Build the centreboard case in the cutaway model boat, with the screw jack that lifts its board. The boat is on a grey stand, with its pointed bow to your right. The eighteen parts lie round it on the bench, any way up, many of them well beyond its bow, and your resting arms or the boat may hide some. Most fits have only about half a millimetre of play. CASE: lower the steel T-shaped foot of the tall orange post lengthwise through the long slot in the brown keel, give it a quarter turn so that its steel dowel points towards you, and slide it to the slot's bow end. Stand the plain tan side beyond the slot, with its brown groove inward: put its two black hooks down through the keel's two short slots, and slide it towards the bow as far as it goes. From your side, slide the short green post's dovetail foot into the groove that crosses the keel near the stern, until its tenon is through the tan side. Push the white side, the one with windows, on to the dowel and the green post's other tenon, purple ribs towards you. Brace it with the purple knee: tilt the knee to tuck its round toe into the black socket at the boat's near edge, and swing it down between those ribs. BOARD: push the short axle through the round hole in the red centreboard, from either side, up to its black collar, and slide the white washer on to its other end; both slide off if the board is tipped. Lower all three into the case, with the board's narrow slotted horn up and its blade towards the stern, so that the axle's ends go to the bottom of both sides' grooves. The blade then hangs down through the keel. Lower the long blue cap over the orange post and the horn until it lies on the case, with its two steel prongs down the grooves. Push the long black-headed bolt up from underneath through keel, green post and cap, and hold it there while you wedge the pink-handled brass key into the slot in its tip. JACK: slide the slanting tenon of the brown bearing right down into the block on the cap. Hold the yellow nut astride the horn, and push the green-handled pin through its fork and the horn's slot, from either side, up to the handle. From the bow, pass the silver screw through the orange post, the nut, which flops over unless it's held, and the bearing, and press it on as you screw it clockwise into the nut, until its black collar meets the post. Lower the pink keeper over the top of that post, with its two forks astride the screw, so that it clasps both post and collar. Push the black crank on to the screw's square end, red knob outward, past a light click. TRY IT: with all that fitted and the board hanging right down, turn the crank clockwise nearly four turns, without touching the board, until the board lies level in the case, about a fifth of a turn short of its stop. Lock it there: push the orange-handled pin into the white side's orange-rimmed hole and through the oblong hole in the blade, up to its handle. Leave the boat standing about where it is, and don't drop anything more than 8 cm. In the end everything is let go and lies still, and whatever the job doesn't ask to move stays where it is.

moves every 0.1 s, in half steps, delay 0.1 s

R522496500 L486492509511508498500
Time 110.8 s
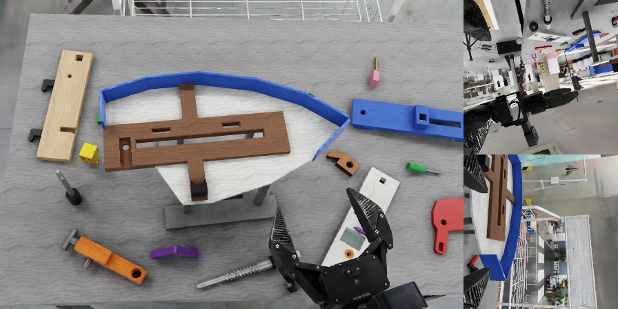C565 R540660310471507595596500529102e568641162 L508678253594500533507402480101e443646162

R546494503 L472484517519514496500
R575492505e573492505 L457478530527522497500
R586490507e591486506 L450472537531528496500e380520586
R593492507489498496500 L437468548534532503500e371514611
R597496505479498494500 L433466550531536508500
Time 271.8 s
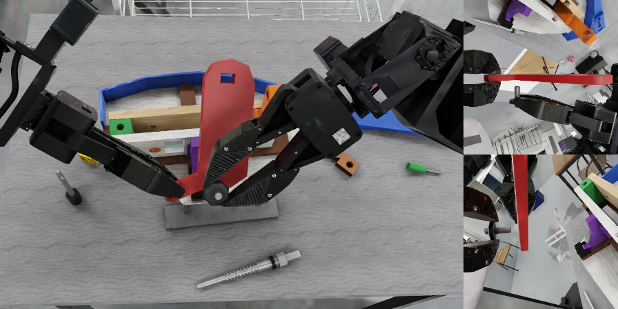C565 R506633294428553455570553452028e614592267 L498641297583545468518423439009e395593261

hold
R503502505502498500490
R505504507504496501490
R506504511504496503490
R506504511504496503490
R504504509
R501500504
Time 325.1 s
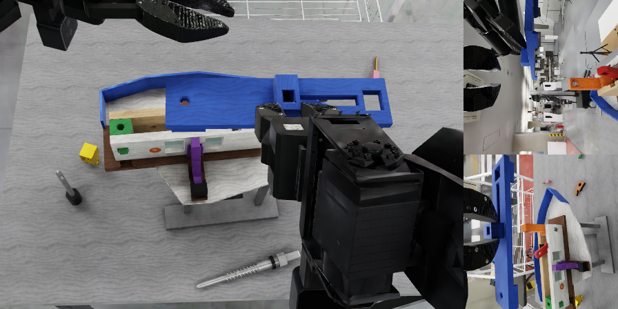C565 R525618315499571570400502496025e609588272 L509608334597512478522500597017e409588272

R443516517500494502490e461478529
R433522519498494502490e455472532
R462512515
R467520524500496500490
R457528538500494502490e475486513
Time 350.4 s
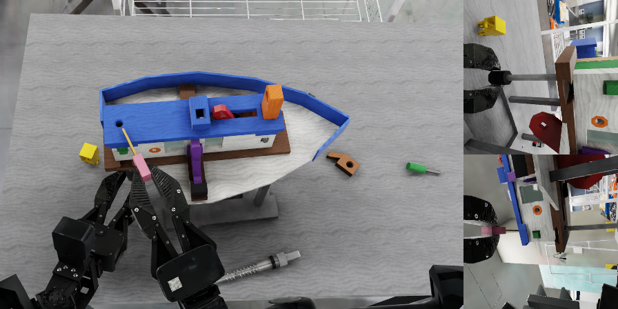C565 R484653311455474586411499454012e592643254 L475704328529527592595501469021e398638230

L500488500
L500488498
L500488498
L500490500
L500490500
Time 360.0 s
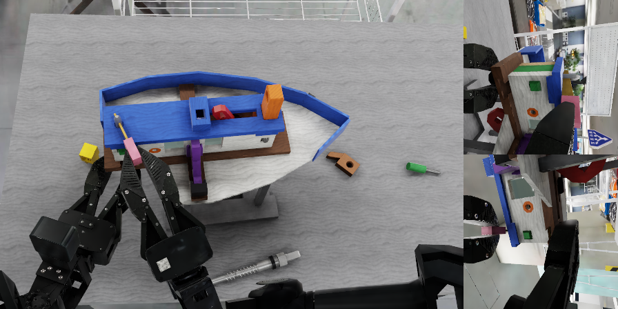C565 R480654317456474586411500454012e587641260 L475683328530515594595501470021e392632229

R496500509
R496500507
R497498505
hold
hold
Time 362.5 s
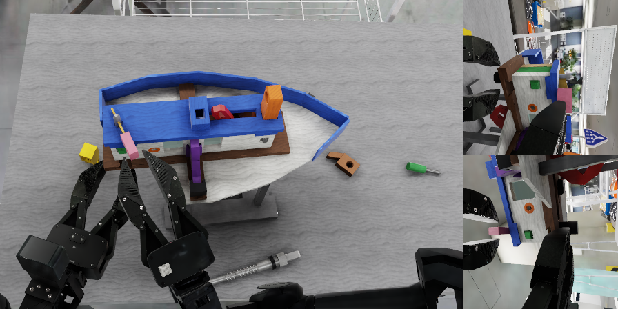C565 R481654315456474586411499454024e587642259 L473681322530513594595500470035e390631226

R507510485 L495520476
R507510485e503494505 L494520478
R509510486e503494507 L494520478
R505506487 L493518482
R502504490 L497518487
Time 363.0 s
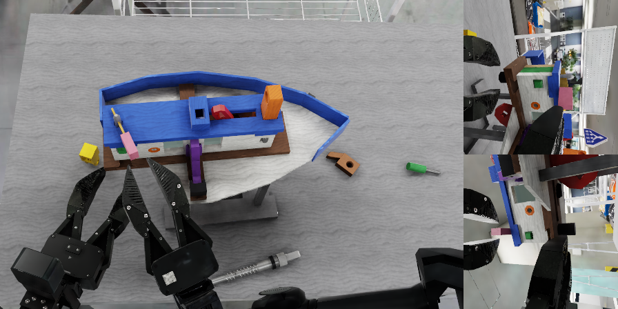C565 R482655313456474586411500455024e588641259 L472681319530513594595500470035e389630224

R503504495 L498516491
R503504496 L498516491
R503504496 L498518491
R503502496 L498518491
R503502496 L498518491
R502504498 L497518493
R500504498 L497518493
R500504498 L497518493
L497518493
L497518493
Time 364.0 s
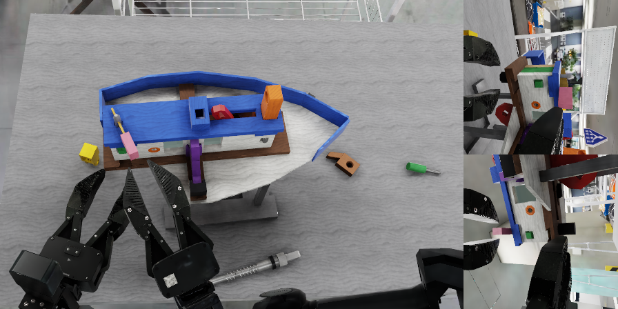C565 R482655312456474586411500455024e588641259 L471681318530513594595500470035e388630224

L499514494
L499508496
L498504498
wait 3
R517506487506496491500 L501502476501502496500
R533512476511492484500 L502502451500504492500
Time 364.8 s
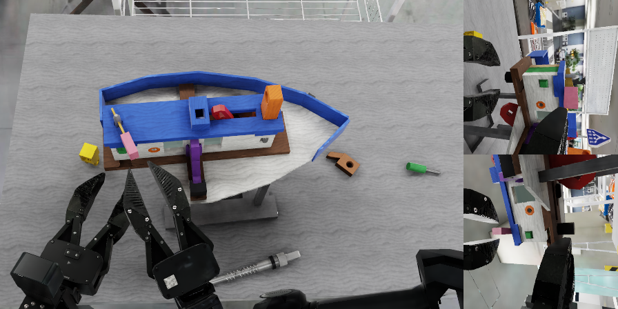C565 R483656311455474586411501454024e590640259 L471682317530514594595499469035e388630223

R557524471514490472522 L502506431
R566528465513490466522 L505502424
R586536469508490459516 L507502428499500504500
R595538473505490456506 L505502436498498508500
R605540487499494455500 L503500464e497500477
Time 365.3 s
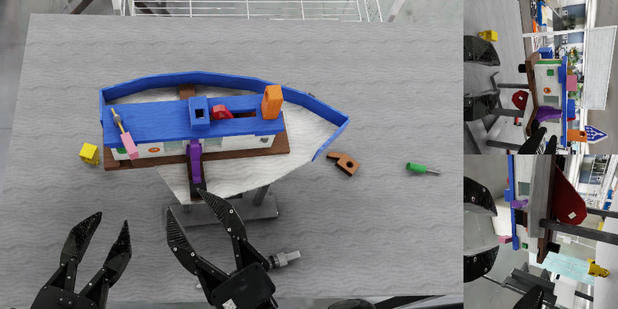C565 R500664303441481578421531447044e608629254 L471683300531514594595499469035e386629217

R604542493493494456500 L504500489e501504486
R602538502488496461500 L499496504
R602538509485500462500 L502496502
R599536516481502465500
R594536519478502467500
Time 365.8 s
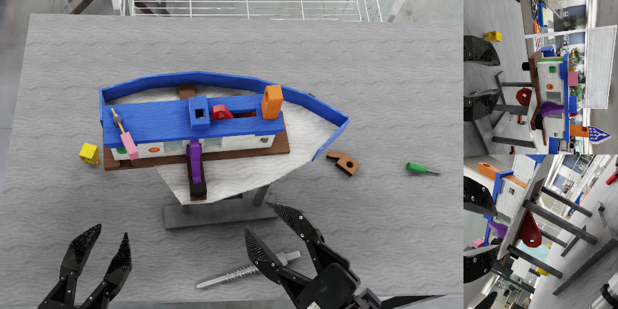C565 R526676302436513575440552439045e628609240 L472683297530515594595500469035e386629215

R591532525477504471500
R591532527475504474500
R587528534472506478500
R586526540469508479500
R583524543469508481500
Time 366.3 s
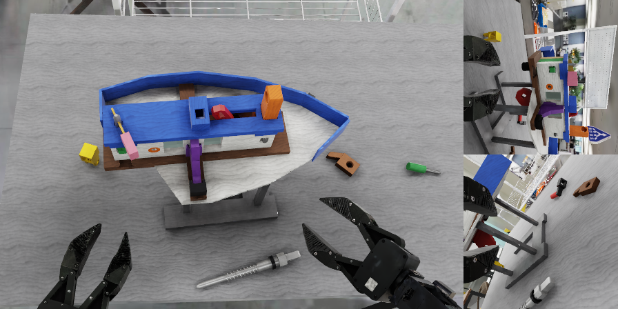C565 R550687308445548569450547427045e635596226 L472683297530515594595500469035e386629215

R584524548469510483500
R585526554464512487500
R586526558461514490500
R584524570460516496500
R584526578457520499500
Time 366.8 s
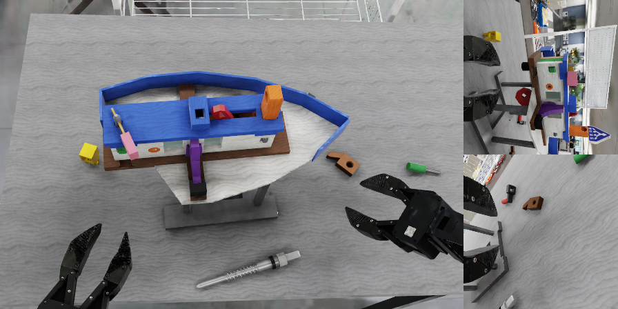C565 R571696318457575550448524418045e635594229 L472683297531515594595500469035e386629215

R569526581463520503500
R553530578466518505500
R528538555479512502500
R507540538494506499500e476532540
R498528512e489526514
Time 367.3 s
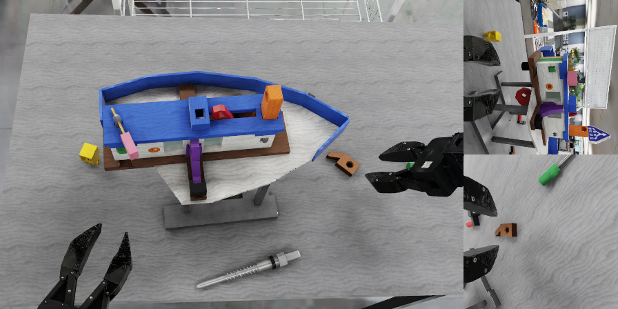C565 R582705334460586533437501422045e628597247 L472683297531515594595500469035e386629215

R500510502
R504498503
hold
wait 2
R497514505
R492530509498498500500
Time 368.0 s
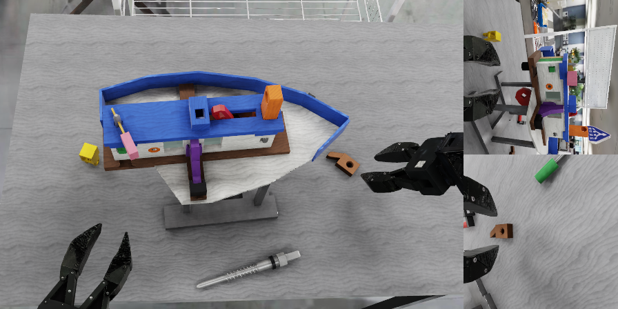C565 R582708335461586532437500422045e627601249 L472683297531515594595500469035e386629215

R483540511
R485542511
R488534508
R491526504
R495512503
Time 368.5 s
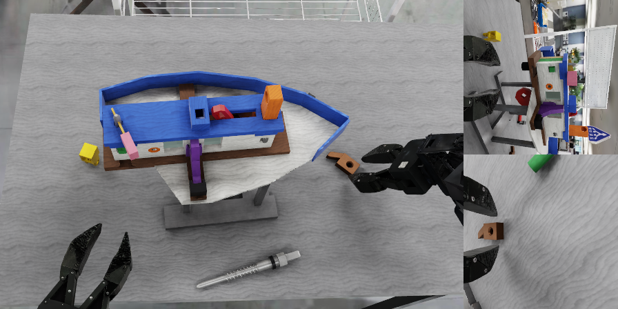C565 R578716338460586531438500422045e623605254 L472683297531515594595500469035e386629215

R498506500
R500500500500498500460
R498500500500498500460
R498500502500500500464
R498500502500500502473
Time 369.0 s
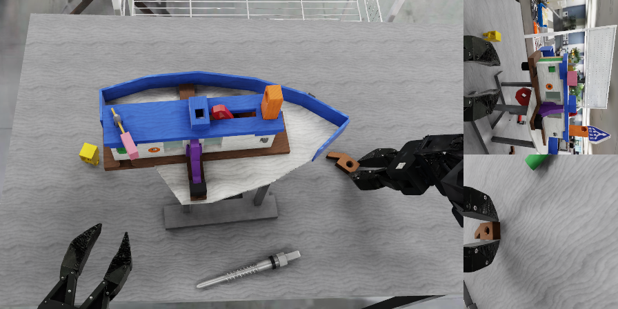C565 R578718338460587531438499421028e622606255 L472683297531515594595500469035e386629215

R498500502500500502473
R498500500500500500473
R496488499
R496478499
R500462502
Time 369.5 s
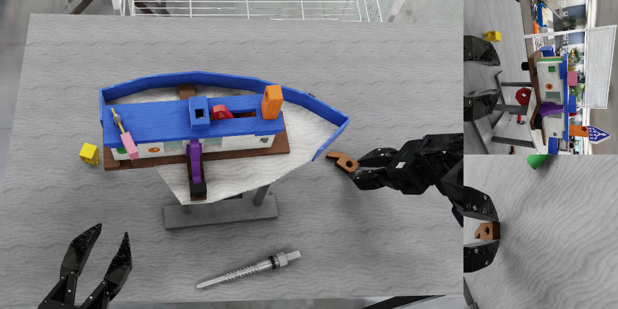C565 R578717338460587530438499421028e622605254 L472683297531515594595500469035e386629215

R499450504
R497446505
R495448503
R496468501
R495486503
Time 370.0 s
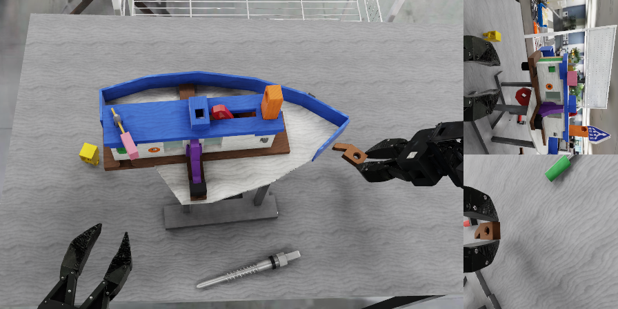C565 R578706338460587530438499421028e625601252 L472683297531515594595500469035e386629215

R498496500
R498498500
R500498502
R504478509503504505490 L501494504493504505500
R509456518506510511490 L505490507486508509500
R514430531511516518490 L503478513483512511500
R515416536512518521490 L507476514479516512500
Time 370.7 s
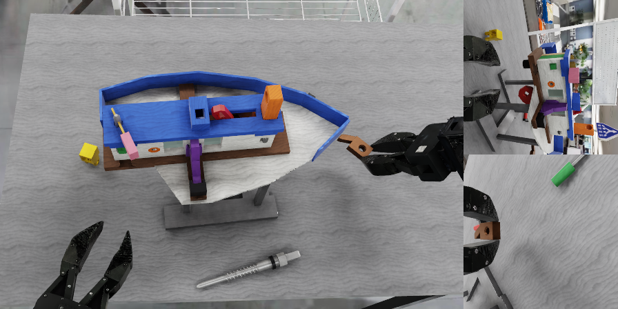C565 R580700340457584534434497425028e627599249 L473683298534523591594502465035e383624215

R514400540511522527490 L507472516477518514500
R512388543508524530490 L508466520474518515500
R507382544503526533490 L508464522476518516500
R501382543499528535490 L510462522478518516500
R492382539494528538490 L508466522476518516500
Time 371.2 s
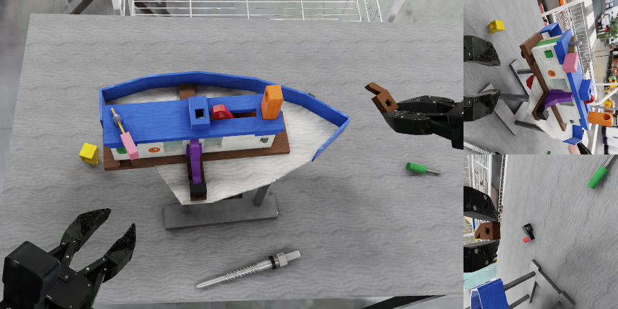C565 R582674349446569549422481440028e631594243 L475679300543550575586504449035e376609219

R484382538490526541490 L507460524476518516500
R471384533483526543490 L505462526479518514500
R458388528480526547490 L509462526481518512500
R439396518480524549490 L505470526483512513500
R432408511475524550490e497510505 L503472523488510510500
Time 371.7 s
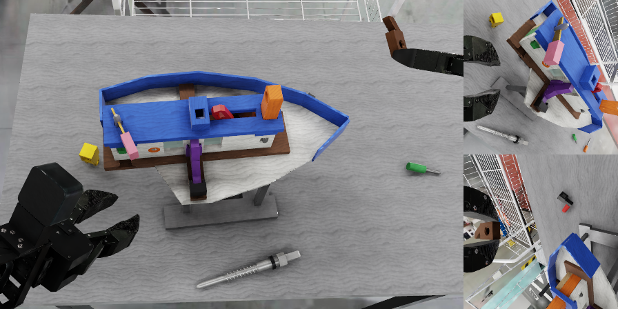C565 R574646357435553555425443466028e631591244 L478673303546571553576500435035e376602229

R418424500474526550490e501514494 L501484516495506505500
R412434492474528550490 L497492514
R402454478470530545490
R398462471467530540490
R390476457460526537490
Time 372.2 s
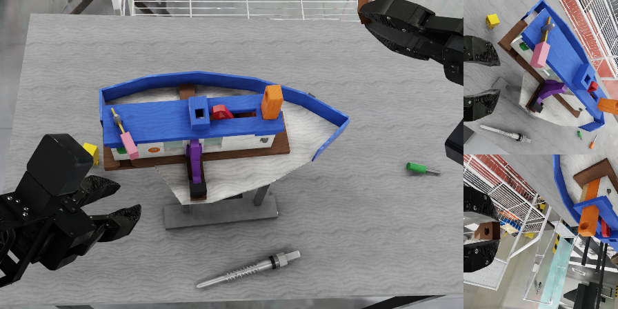C565 R553628357432537563454411503028e631592241 L478670305545575549573500432035e378600234

R393484454454524534490
R400488451449520528490
R404490450446516524490
R414490452445510519490
R422494453443506519490
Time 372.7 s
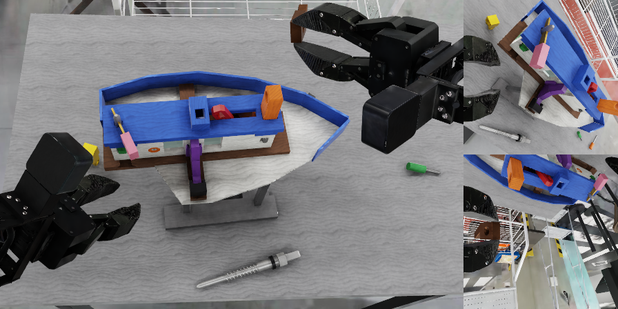C565 R529627346434549557483416552028e630593244 L478670306545575549573500432035e378600234

R433496458443502517490e471520551
R439498459444498515490e467524552
R450500465446498515490
R458502467448496516490
R463502470450494516490
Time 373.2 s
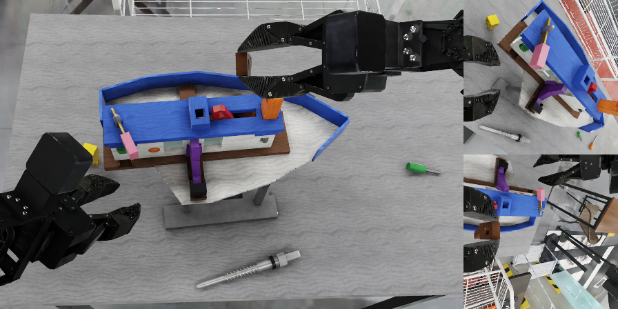C565 R513628334426562527492453588028e622597257 L478670306545575549573500432035e378600234

R465502470452492515490
R469504471454492515490
R471504472456492516490
R478518485463492513490
R482528496469492510490
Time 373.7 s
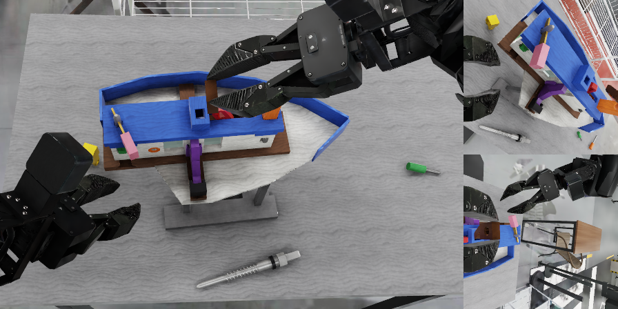C565 R504629325417556495488492599028e615600265 L478670306545575549573500432035e378600234

R490536510482496507490
R494536517493500503490
R498520512
R498506502e494512501
Re498510500
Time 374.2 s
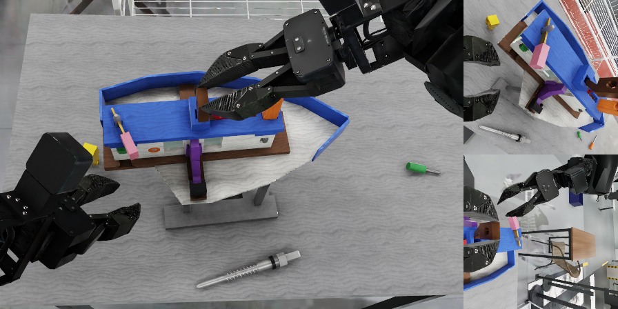C565 R502636327415551487486503599028e610605269 L478670306545575549573500432035e378600234

hold
hold
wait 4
R500498502504502501490
R499498504505502503490
R501502504
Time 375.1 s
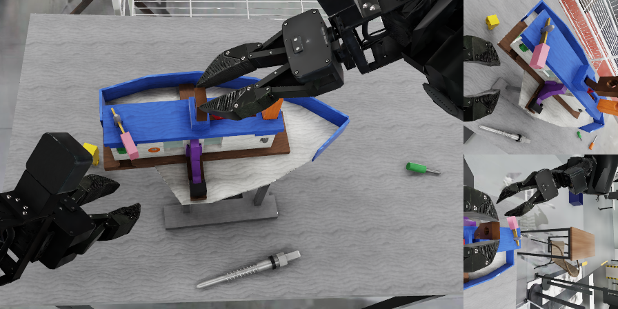C565 R502636327415551488486501599028e610606268 L478670306545575549573500432035e378600234

R501506506
R501508506
R499510506
R499510506
R499510504
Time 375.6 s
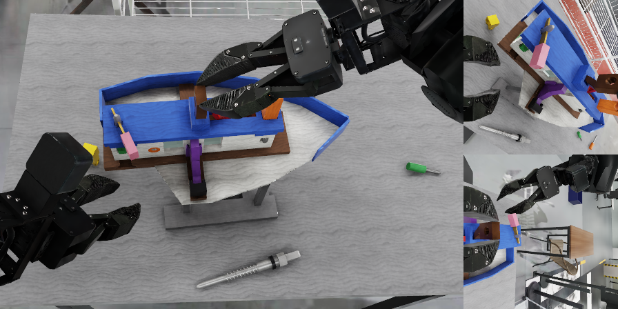C565 R502637328414550489487500599028e610607268 L478670306545575549573500432035e378600234

R501510504
R499514504
R499514504
R500512502
R502512502
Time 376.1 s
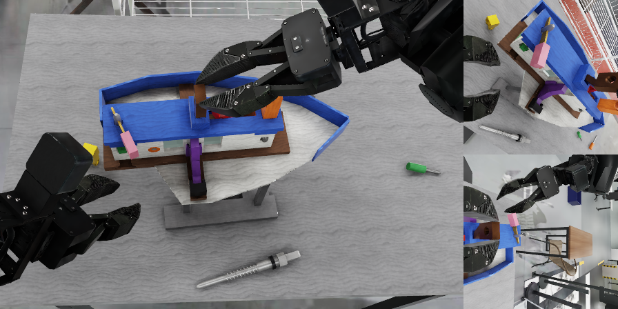C565 R502637329414550488486500599028e609607269 L478670306545575549573500432035e378600234

R502514502
R502514502
R502512502
R502512502
R502514502
R502514502
R502512502
R502512502
R502514502
R502514502
R502508502
R502504500
R500502498
R500498498
R501494496
R501490496502500502490
R502494500
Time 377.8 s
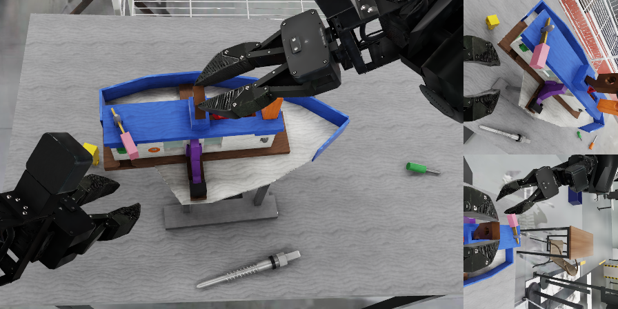C565 R501636328414550488486500599028e609607269 L478670306545575549573500432035e378600234

R504498503
hold
hold
R504500499
R505502497497502504490
R502504498
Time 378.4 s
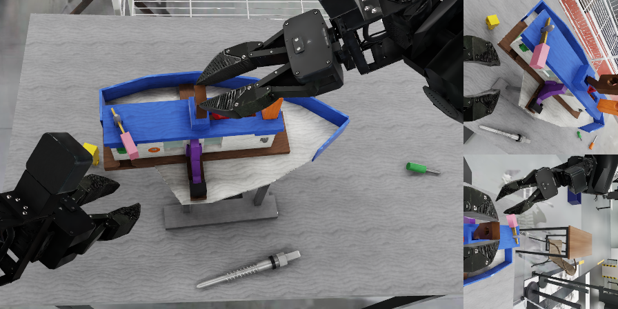C565 R502636328414549489487500599028e610607268 L478670306545575549573500432035e378600234

R502508502
R501506506
R499508506
R497508504
R500510502
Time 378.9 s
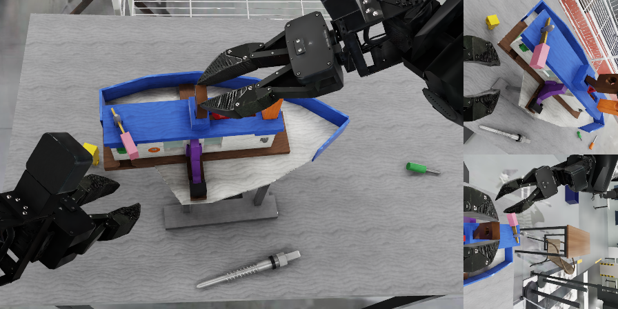C565 R502637328413548489487500599028e610608268 L478670306545575549573500432035e378600234

R499510504
R497512504
R498512502
R498512502
R500512502
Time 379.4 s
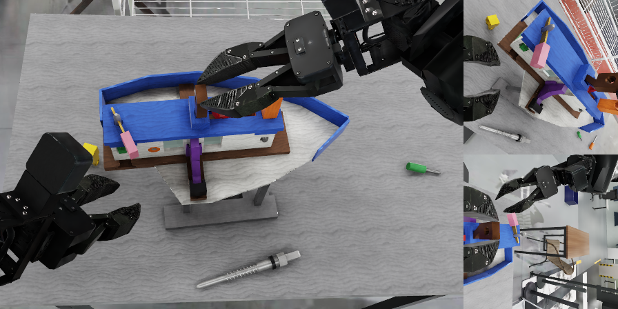C565 R502637329413547488487500599028e610608268 L478670306545575549573500432035e378600234

R500512502
R500512502
hold
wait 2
R498504502
R497508504
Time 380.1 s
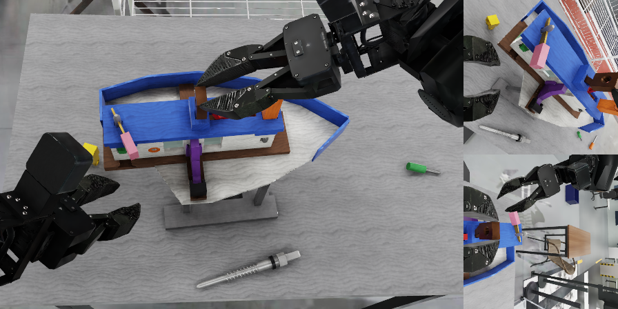C565 R502639329413548489487500599028e609608268 L478670306545575549573500432035e378600234

R499510506
R499510504
R499508504
R499508504
R499510506502500502490
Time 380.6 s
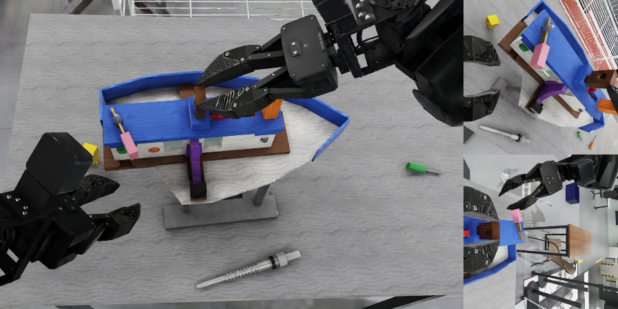C565 R502641330413548489487500599028e608609268 L478670306545575549573500432035e378600234

R499510506
R500506502
R498502500
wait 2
R498500500500500500514
R498500500500500500510
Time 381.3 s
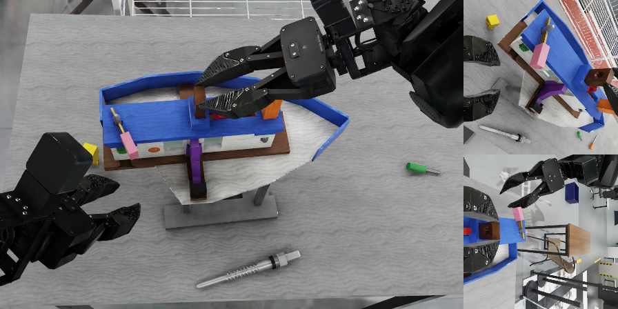C565 R501642331413547489487500599028e608610269 L478670306545575549573500432035e378600234

R500500500500500500509
hold
hold
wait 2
R508498500
R514494501
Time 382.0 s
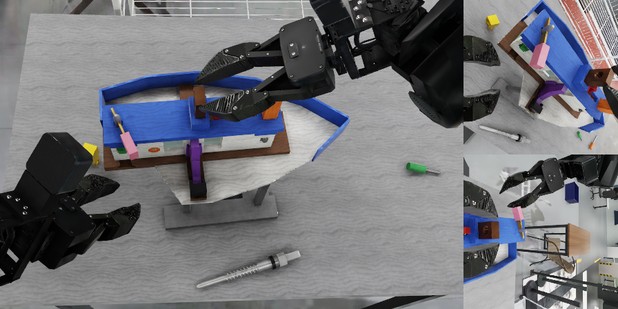C565 R501642331413547489487500599037e608610268 L478670306545575549573500432035e378600234

R520488504
R520484504
R519486506
R513490505
R511490504
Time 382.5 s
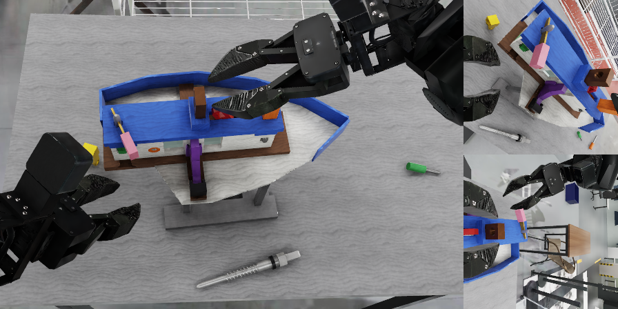C565 R506641331413548489487500599037e610609267 L478670306545575549573500432035e378600234

R512490502
R514490503
R514488503
R511490504
R505492503
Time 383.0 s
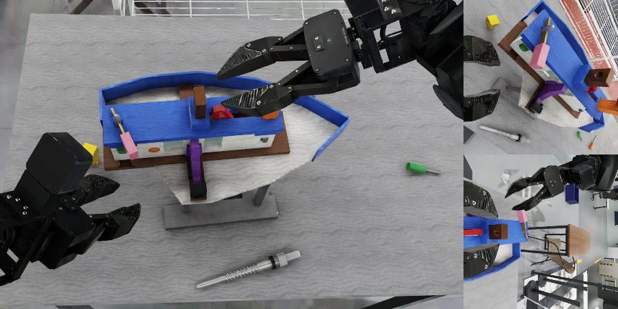C565 R508639332413548489487500599037e611608267 L478670306545575549573500432035e378600234

R504496503
R502496502
R502496502
R502496502
R502496502
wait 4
R514494501502500492500 L492508480495496497500
R528486502503502486500 L486516460491492496500
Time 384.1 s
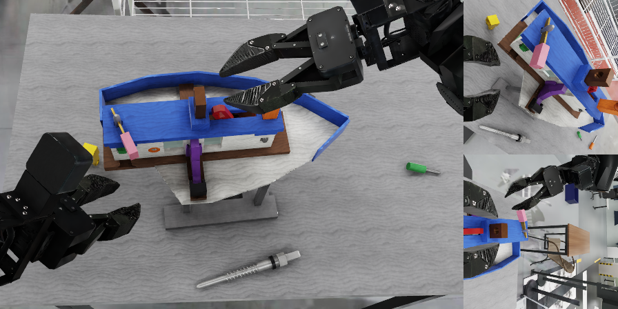C565 R509638332413548489487500599037e611607267 L478670305545575549574500432035e378600234

R542480504506502481496 L468536455485488495506
R549484502504502478500 L457546463480484496506
R538488502504502482500 L460540474484486499505
R544492503504502482500 L462538505490486500500
R557494501502502478500 L456542528489482502500
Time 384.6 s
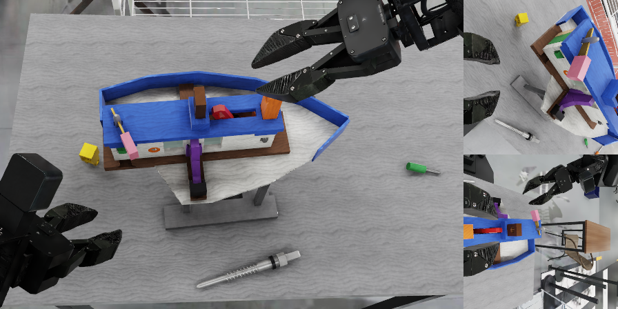C565 R520634333422562493489498599034e615600265 L470678298542579544580490441040e375599227

R564492505503504476500 L450546535489480506500
R538494504503502486500 L469530522493488505500
R542502503503502486500 L475526532495490505500
R559508502502504480500 L472528547494486507500
R568504506502506478500 L465528560496484507500
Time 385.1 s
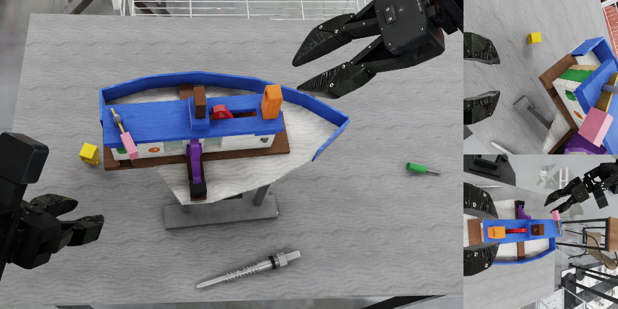C565 R534633334433574496491497600034e618595263 L461687306533584544588489453041e377602230

R544502503501502486500 L475518542499490506500
R546510503499502485500e503502496 L479516545501490506500e514524519
R558518504500504482500e506502493 L480518557500486508500e523530529
R566518507500506480500 L476520569500484508500
R544512503501504486500 L485512544501490506500
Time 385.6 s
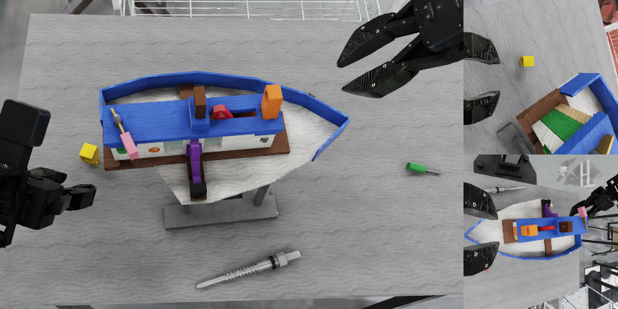C565 R549635336446584499494497600034e620592261 L454692320522586546593495464041e381607237

R542518503501504486500 L488512540501492504500
R558528504500504482500 L493518544501492504500
R566532505498504479500 L490524551501492506500
R540520504498502487500 L494516529501496504500
R536524501500502490500 L496516518
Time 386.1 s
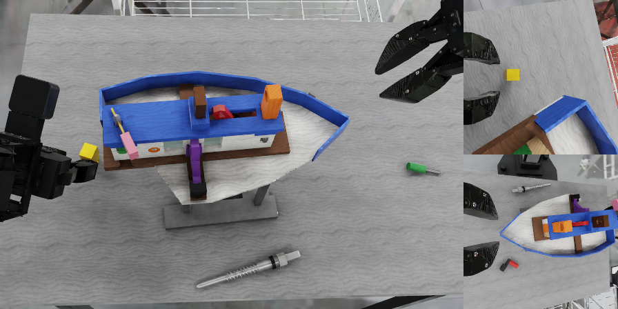C565 R563640337459591501497498600034e622591259 L452697331516586548596499471041e387611244

R553534503499504484500 L501522515
R563544503498506481500 L503528515
R535528501498502489500 L500520508
R535532501498502489500 L500508502
R546544503499504484500
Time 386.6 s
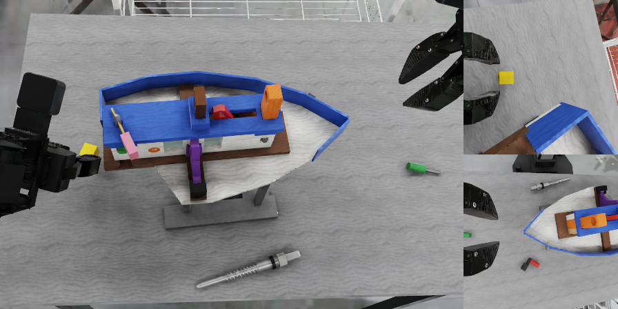C565 R574647338469595502500498600034e623591258 L452701334515586548596500471041e389613247

R555556501498504481500
R533534499498502489500
R531538500498504491500
R540550504499504485500
R547564499497504483500
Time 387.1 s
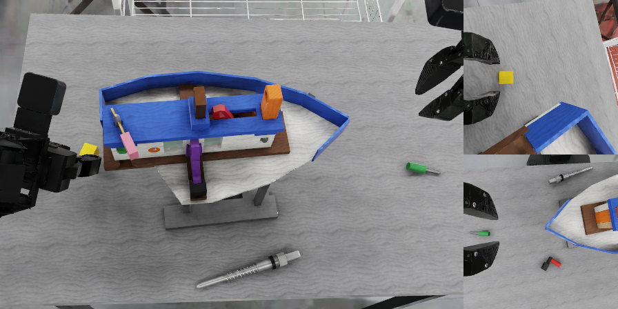C565 R585657339481598502504499600034e623593257 L452701334515586548596500471041e389613247

R525540499498502491500
R523542499498502491500
R530554502498502487500
R535570497495504485500
R521544498498502489500
